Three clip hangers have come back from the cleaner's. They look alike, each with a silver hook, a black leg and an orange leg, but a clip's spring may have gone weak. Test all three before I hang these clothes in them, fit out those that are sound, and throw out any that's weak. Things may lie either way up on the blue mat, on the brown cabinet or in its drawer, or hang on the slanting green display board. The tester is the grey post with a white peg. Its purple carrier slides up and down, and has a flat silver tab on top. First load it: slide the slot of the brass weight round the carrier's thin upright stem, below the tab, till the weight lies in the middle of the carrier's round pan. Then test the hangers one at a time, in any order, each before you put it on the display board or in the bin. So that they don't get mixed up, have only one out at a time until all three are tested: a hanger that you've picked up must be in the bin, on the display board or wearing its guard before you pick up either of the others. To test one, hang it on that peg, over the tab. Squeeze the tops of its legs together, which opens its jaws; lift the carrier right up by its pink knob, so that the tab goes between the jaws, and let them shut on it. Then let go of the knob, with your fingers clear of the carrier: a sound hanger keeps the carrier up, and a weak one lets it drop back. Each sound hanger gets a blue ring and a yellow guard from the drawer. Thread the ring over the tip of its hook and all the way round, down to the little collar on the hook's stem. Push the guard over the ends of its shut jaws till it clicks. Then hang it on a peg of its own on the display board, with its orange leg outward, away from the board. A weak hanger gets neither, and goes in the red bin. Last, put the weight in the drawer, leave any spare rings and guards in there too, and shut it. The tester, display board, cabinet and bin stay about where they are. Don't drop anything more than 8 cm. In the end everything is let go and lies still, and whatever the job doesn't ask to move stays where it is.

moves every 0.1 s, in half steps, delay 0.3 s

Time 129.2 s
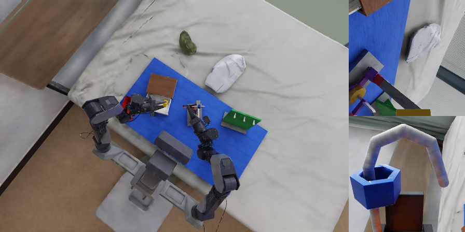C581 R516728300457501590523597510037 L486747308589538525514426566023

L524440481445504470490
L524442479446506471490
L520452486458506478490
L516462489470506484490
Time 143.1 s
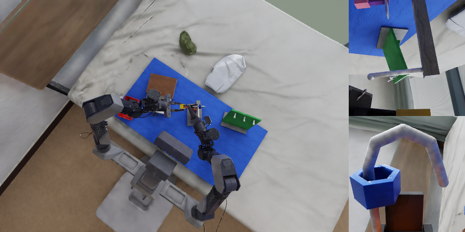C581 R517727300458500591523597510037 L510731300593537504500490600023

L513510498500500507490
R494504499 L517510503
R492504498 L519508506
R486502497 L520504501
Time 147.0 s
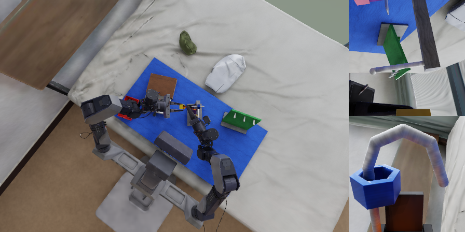C581 R515727299456499590523597512037 L509730299595530503501488599023

R518498505500506500490 L495512506
R518498505500506500490 L496510505
R518496505500508500490 L496510505
R518498505500508500490 L496510505
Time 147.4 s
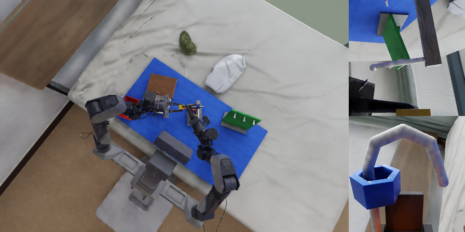C581 R515728299456500590524596512037 L509731299597522501501488599023

R518498505500506500490 L495508506
R517498503 L495510506498496504490
R518498505501506497490 L496508505
R518498505501506497490 L496508505
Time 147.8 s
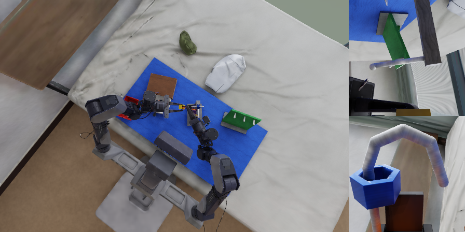C581 R515727299456500590523597511037 L509730299598522501501488599024

R518498505500506500490 L497508502
R518498505500506500490 L497508502
R518496505502506499490 L498508504
R518496505502506499490 L502502503497496507490
R518498505502506499490 L507494503497494509490
R518496505502506499490 L508492504500492517490
R517494503 L509492503500494522490
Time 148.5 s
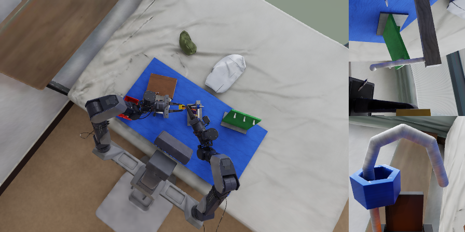C581 R515728299456500590523597511037 L509731299597523502501488599023

R514494503 L509492503500496524490
R514494503 L508490502499496527490
R514494503 L510494500500498522490
R514494503 L512500499500498514490
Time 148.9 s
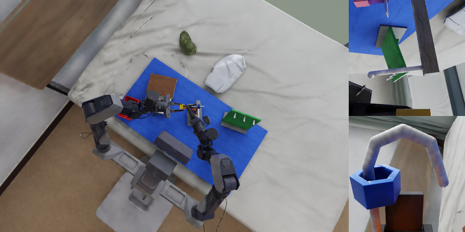C581 R516728299457501590523597510037 L510731299593536505499490599024

R517494503502506499490 L515502504500498507490
R517494503 L519498506
R513496501 L515498504
R507496500 L510498500
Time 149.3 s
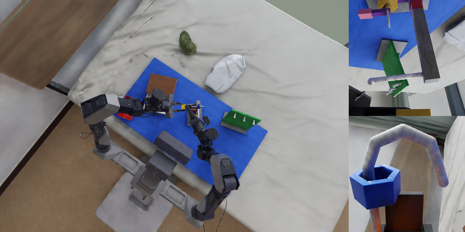C581 R516728299457500590523597511037 L511730299588547507498489599024

R504496499 L498498501
R504496499 L489498502
R504496499 L489498502
R506496501 L492502503
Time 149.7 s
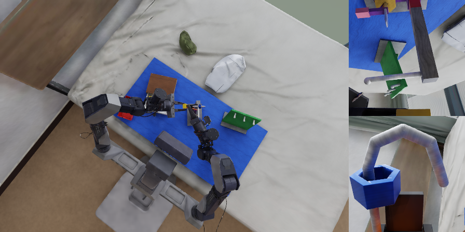C581 R517728300459500591524597511037 L513730300587548507498489599024

R508496502 L497502502
R508496502 L497502502
R508496502 L498502504
R508496502 L496502505
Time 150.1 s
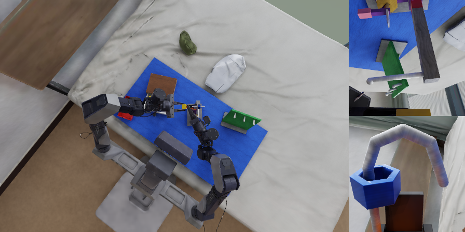C581 R516728300457500590524597511037 L512730299588548506499490599024

R508496502 L496502505
R508496502 L498502504
R508496502
R508498502 L497502502
R506498501 L498502504
R506500501 L496502505
R506500501 L496502505
R506500501 L497502502
R506500501 L497502502
R506500501 L497502502
R506502501 L496502505
R506502501 L496502505
R504502502 L496502505
R504502502 L497502502
R506500501 L497502502501498502514
R506500501 L497502502501498502513
R506500501 L497502502500500500511
R507498503 L497504502
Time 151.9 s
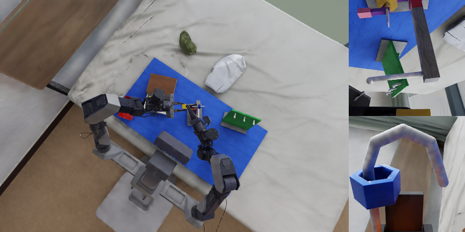C581 R516728300458500591524597511037 L512730299588548506499490599024

R507498503 L497506502
R507498503 L496506501
R507498503 L497506499
R507498503 L497506502
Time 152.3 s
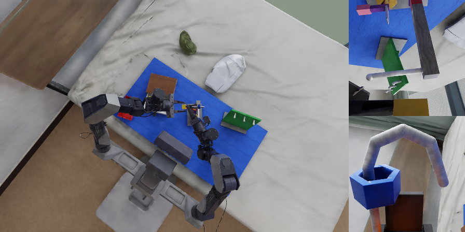C581 R516729299457501590524597510037 L512729299588546506499489599035

R507498503 L497506502
R507498503 L483500500
R504498502 L469494497
L453484496
L447478497
R517498500497508485490 L448478499
R530496498493516468490 L452478501
